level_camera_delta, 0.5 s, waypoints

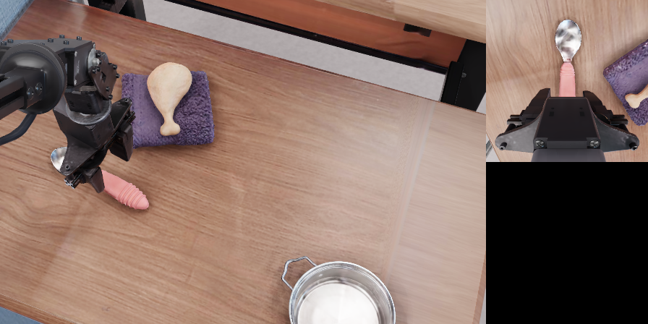R -140 564 352, -1 100 0, 52 0 86, 37. Camera 620, 0 85 53, 100 0 0

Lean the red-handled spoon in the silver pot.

R500516503501502499501
